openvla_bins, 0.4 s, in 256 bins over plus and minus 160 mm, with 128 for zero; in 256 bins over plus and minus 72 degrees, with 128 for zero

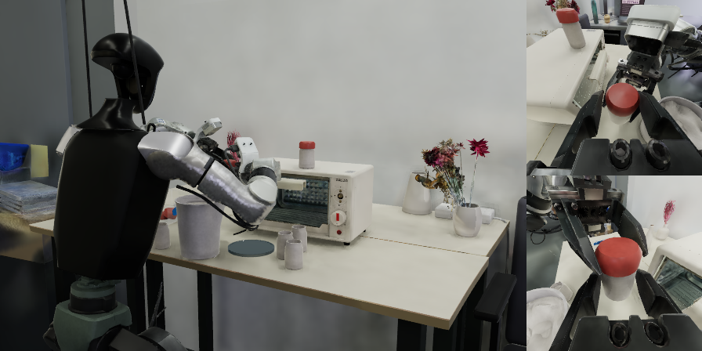R -87 6 1327, -58 7 81, 81 -8 59, 41. L -86 -30 1320, 83 48 -29, -41 16 -90, 42. Camera 412, 0 -98 -18

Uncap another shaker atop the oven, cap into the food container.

129 128 128 127 158 133 93 128 128 128 128 97 123 94
